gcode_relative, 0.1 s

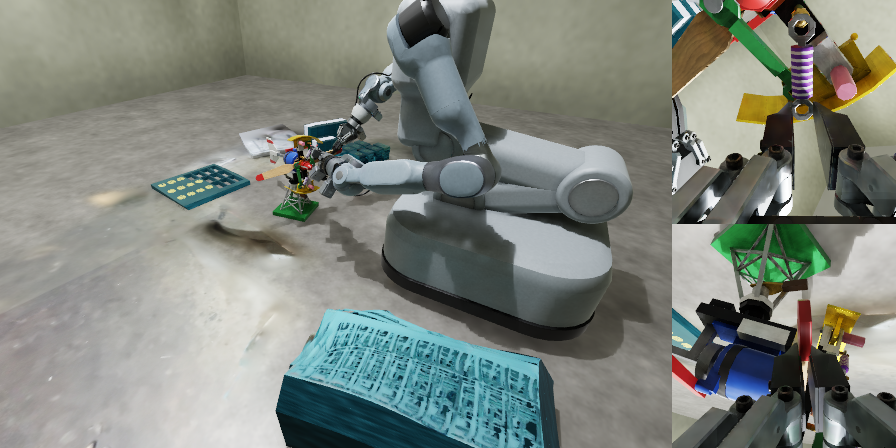R 379 -68 266, 41 50 -76, -87 46 -17, 5. L 376 77 329, 81 -59 -2, 50 66 56, 13. Camera -277 1069 770, 41 -73 -54, -87 -49 1

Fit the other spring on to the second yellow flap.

T1 G91 G1 X0.0 Y0.0 Z0.0 A0.0 B0.0 C0.0 S0.0
T2 G91 G1 X1.6 Y-1.9 Z0.0 A0.2 B0.0 C-0.2 S0.0
